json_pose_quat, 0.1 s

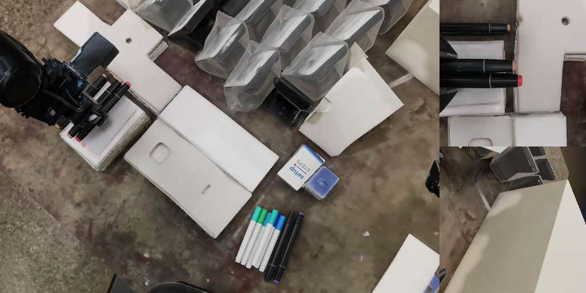R 457 -334 200, 78 20 -59, 25 -97 0, 107. L 329 352 106, 10 -13 -99, -36 -93 8, 32. Camera 189 33 1093, 16 6 -99, 34 -94 0
{"right": {"position": [0.457, -0.334, 0.200], "rotation": [0.057, -0.884, -0.114, -0.450], "gripper": 0.107}, "left": {"position": [0.329, 0.352, 0.106], "rotation": [0.053, 0.980, -0.181, 0.061], "gripper": 0.032}}

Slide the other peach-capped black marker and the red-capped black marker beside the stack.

{"left": {"position": [0.338, 0.388, 0.105], "rotation": [0.062, 0.981, -0.179, 0.050], "gripper": 0.000}}
